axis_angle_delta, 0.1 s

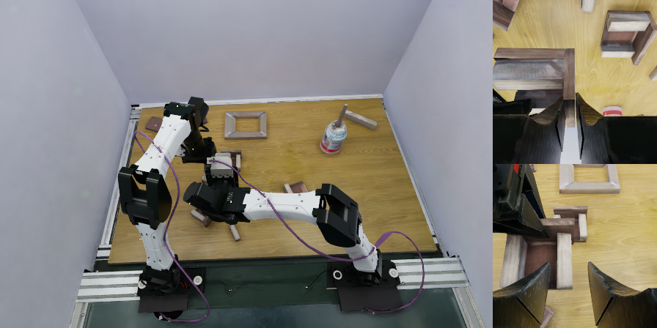R 291 119 177, 96 -4 -28, -4 -100 2, 41. L 344 157 168, -1 -10 -99, 100 -2 -1, 9. Camera -171 49 970, 53 0 -85, -4 -100 -2

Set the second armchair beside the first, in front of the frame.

right position: 0.4 0.6 -1.0; rotation: 0.23 0.76 0.61 2.5; gripper: 4.0
left gripper: 0.4
